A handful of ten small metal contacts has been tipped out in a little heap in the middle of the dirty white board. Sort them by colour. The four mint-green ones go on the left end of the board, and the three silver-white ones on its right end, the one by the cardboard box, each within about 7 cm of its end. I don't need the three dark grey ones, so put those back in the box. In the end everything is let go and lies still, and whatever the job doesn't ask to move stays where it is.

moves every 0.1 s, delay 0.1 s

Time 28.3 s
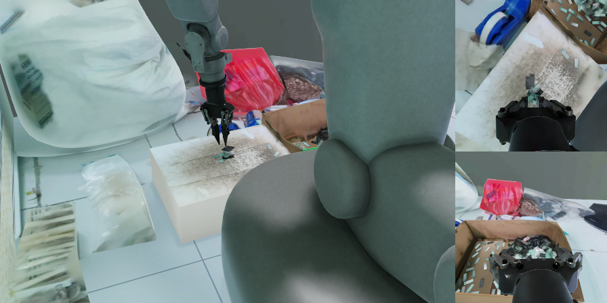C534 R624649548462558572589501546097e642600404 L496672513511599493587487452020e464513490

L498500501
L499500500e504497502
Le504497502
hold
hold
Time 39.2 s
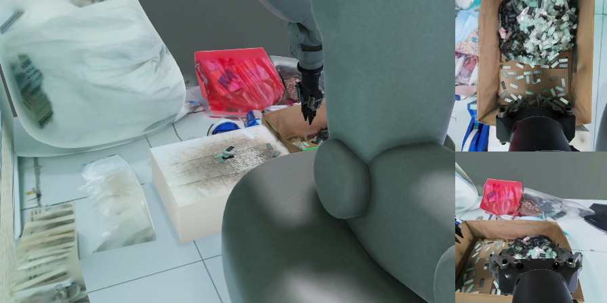C534 R624649548462558572589501546097e642600404 L556667538507599512545508411020e492530503

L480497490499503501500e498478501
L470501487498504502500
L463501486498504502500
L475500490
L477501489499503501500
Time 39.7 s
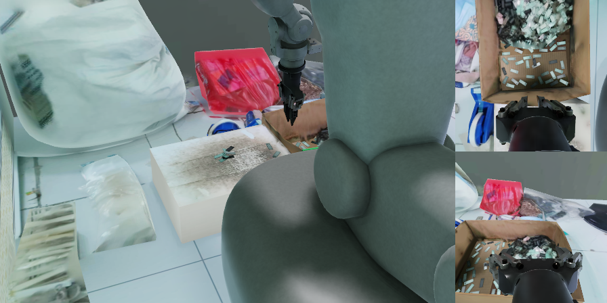C534 R624649548462558572589501546097e642600404 L543666533506599510540507409020e486522501

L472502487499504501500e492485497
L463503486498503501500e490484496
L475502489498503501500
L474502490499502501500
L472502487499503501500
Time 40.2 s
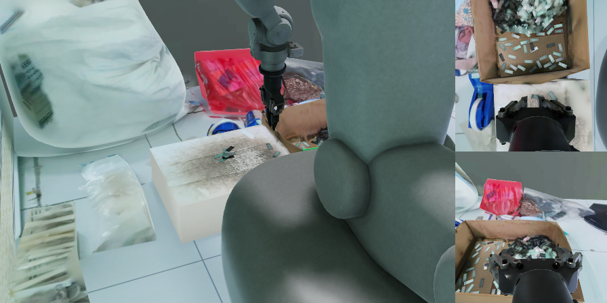C534 R624649548462558572589501546097e642600404 L531667528506600508534506406020e480517499

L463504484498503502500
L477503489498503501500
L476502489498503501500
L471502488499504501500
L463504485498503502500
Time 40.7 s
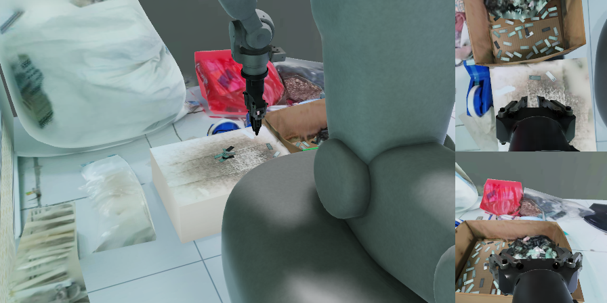C534 R624649548462558572589501546097e642600404 L516668522503600505529504404020e475514497

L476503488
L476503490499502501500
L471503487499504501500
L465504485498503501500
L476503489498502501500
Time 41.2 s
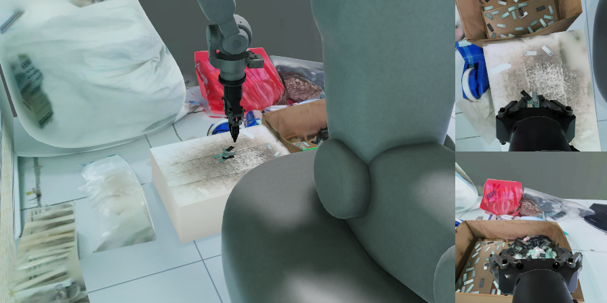C534 R624649548462558572589501546097e642600404 L501670516502600503523502403020e469511494

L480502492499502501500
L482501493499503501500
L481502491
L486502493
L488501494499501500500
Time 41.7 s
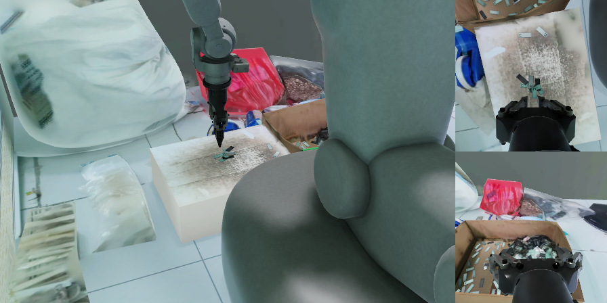C534 R624649548462558572589501546097e642600404 L493671512501600501521501402020e467510492

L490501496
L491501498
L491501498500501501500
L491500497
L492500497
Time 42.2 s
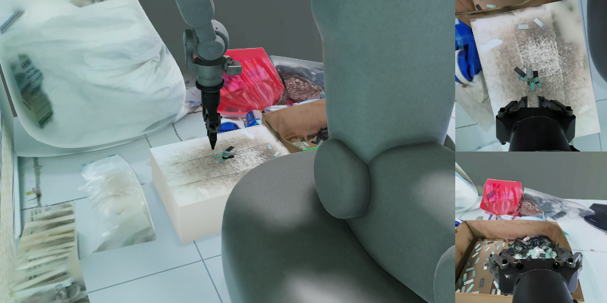C534 R624649548462558572589501546097e642600404 L489671511500600501519501402020e465510491

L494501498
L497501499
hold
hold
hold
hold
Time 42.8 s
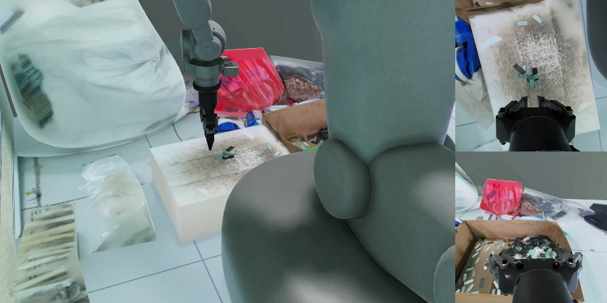C534 R624649548462558572589501546097e642600404 L487671510500600501519500402020e464510490

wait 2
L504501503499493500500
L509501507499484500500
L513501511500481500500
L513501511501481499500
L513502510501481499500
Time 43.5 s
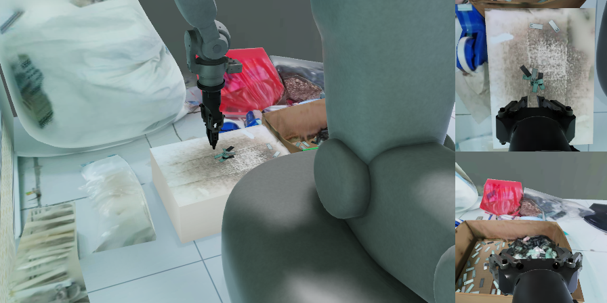C534 R624649548462558572589501546097e642600404 L491672513500600500543500410020e464513490

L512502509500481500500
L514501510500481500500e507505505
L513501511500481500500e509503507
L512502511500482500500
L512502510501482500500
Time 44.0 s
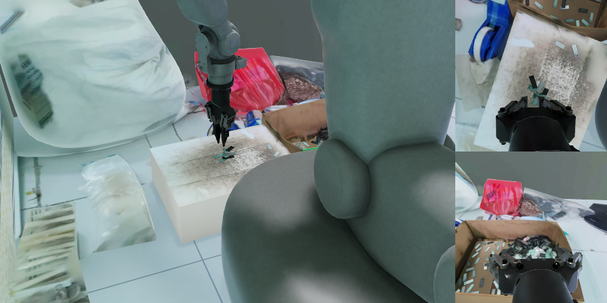C534 R624649548462558572589501546097e642600404 L496673517500600499573500431020e464517491

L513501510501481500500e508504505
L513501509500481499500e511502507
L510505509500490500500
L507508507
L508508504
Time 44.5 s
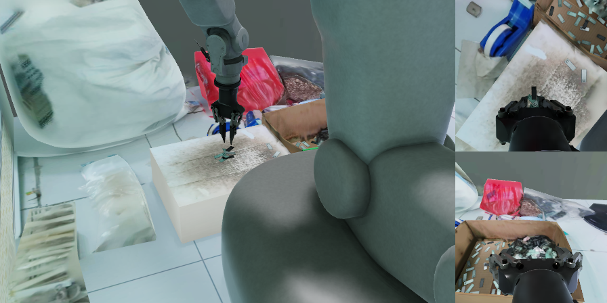C534 R624649548462558572589501546097e642600404 L501676520500600500587500450020e467520493

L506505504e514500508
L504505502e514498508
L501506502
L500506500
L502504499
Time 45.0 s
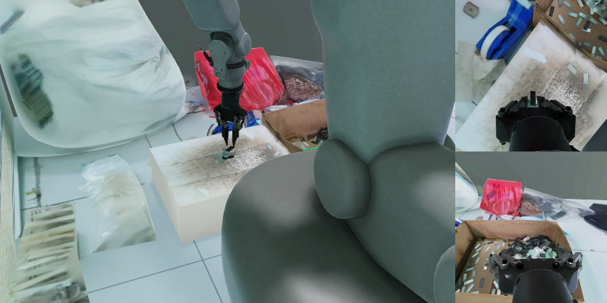C534 R624649548462558572589501546097e642600404 L502679521500600500587500451020e471521495

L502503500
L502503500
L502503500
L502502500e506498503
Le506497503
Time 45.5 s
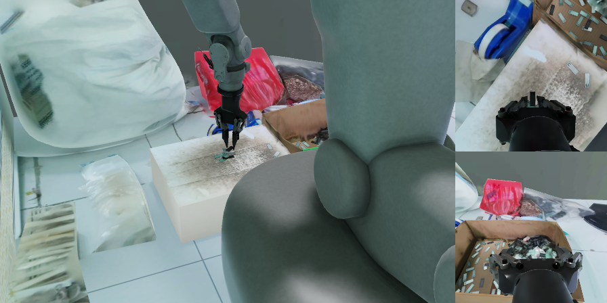C534 R624649548462558572589501546097e642600404 L502680521500600500587500451020e472523496

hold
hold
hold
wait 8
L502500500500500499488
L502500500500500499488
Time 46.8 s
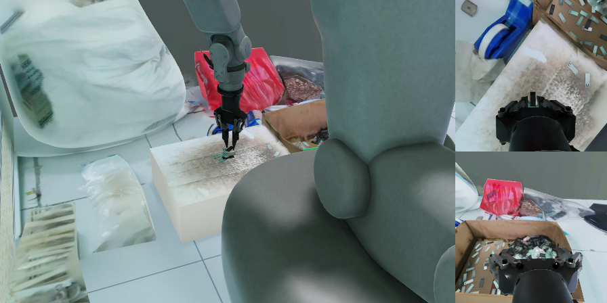C534 R624649548462558572589501546097e642600404 L502680521500600500587500451016e473522496

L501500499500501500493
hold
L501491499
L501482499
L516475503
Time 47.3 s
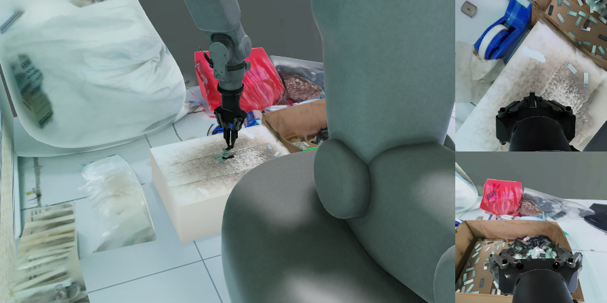C534 R624649548462558572589501546097e642600404 L502677522500600500587500450011e473520496

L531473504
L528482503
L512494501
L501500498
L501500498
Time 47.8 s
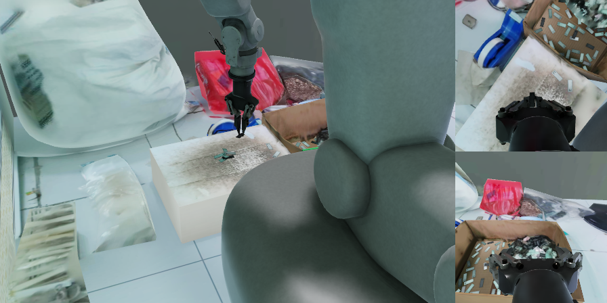C534 R624649548462558572589501546097e642600404 L510670523500600500587500450011e475515497

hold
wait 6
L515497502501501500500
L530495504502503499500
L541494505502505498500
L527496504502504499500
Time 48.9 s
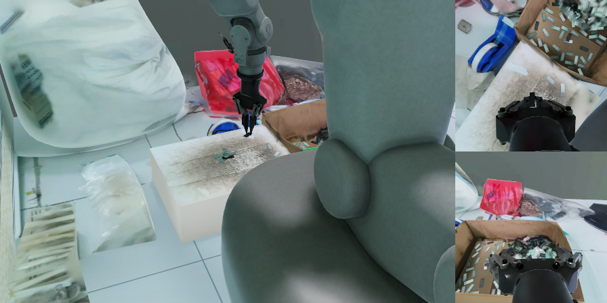C534 R624649548462558572589501546097e642600404 L519669524500600502585501447011e478515498

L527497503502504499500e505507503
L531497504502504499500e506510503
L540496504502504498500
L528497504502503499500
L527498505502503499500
